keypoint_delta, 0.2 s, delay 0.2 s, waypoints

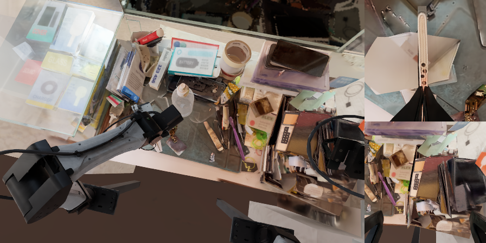R 373 443 51, 12 87 49, 98 -3 -19, 98. L -112 734 148, -13 96 23, 92 3 40, 3. Camera 776, 0 97 25, 100 0 0

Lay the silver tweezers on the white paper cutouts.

R500500500 L500492502498500501506501504
